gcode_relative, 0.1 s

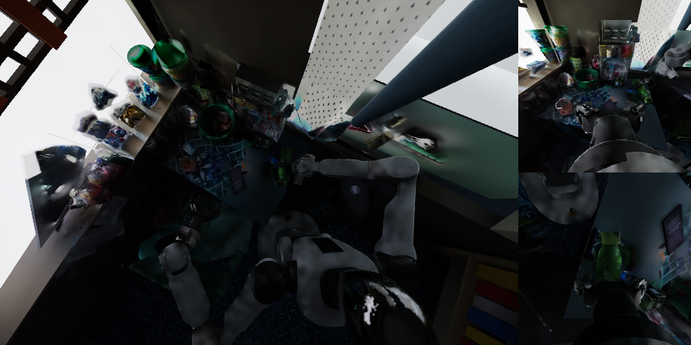R 475 57 41, 23 21 -95, 24 93 26, 102. L 305 458 283, 75 -32 -57, -38 -92 1, 102. Camera 248 231 1192, 17 -1 -98, -8 -100 0

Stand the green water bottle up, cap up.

T1 G91 G1 X0.8 Y0.8 Z-3.7
